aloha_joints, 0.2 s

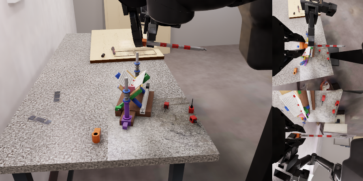R joints -112 -51 137 -108 38 -31 -34, 330 -12 271, -11 96 -25, -15 24 96, 23. L joints -86 38 -81 -106 4 -16 -84, 370 6 275, -11 -27 -96, -13 96 -25, 30. Camera 242 755 499, 16 -86 -48, -98 -18 0
[-1.493, 0.657, -1.405, -1.846, 0.074, -0.284, -1.468, 0.29, -1.956, -0.892, 2.398, -1.878, 0.655, -0.547, -0.599, 0.23]

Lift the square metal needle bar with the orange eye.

[-1.493, 0.657, -1.405, -1.846, 0.074, -0.284, -1.468, 0.00, -1.948, -0.883, 2.396, -1.882, 0.650, -0.537, -0.594, 0.21]
